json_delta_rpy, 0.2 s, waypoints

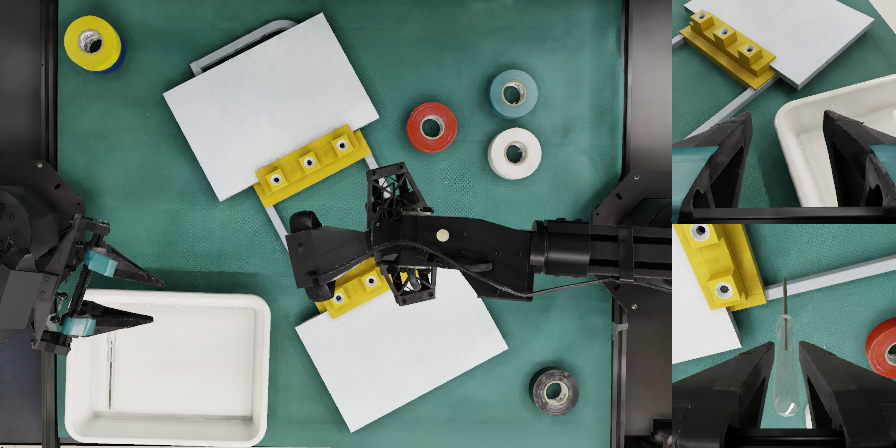R 12 -64 174, 0 -2 -100, 97 24 0, 10. L -75 230 196, -28 -88 -37, -95 31 -1, 40. Camera 33 20 884, -2 -2 -100, 2 -100 2

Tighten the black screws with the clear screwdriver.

{"right": {"position": {"x": -27.2, "y": -13.2, "z": 6.1}, "rotation": {"roll": 1.1, "pitch": 0.2, "yaw": 33.0}, "grip": 0.00}, "left": {"rotation": {"roll": -0.1, "pitch": 0.0, "yaw": 0.1}, "grip": 0.57}}
